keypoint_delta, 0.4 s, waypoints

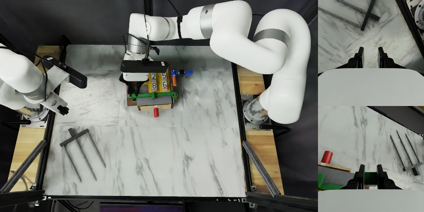R -108 800 341, -15 71 -69, -90 -38 -19, 20. L -366 746 253, 0 100 0, -82 0 57, 26. Camera 991, 0 94 33, 100 0 0

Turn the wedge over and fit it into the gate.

R497529509497486487529508499 L500500500496500502503500497
